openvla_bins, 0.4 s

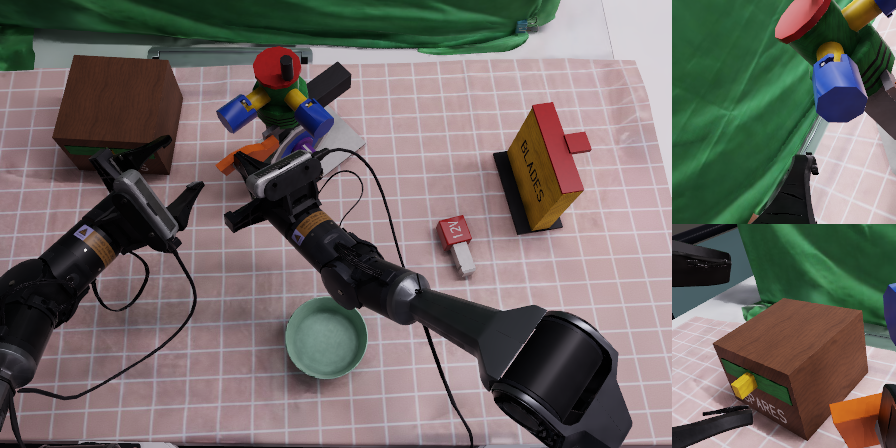R -124 -81 800, -66 -63 41, 75 -50 44, 0. L -197 -71 753, 53 -66 53, 46 75 47, 61. Camera 912, 1 -37 -93

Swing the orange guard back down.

124 139 147 160 165 101 0 128 128 128 128 128 128 159
